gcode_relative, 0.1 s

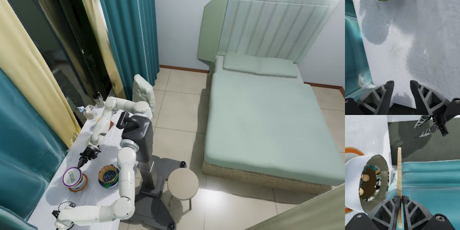R 428 215 190, 26 94 -21, 5 20 98, 5. L 363 553 193, 53 -6 -85, -83 18 -53, 23. Camera -374 658 1519, 10 -62 -78, -99 -16 0

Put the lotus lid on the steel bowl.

T1 G91 G1 X0.3 Y0.0 Z-2.5 A0.7 B-0.3 C0.0 S0.0
T2 G91 G1 X0.0 Y0.0 Z0.0 A0.0 B0.0 C0.0 S23.9
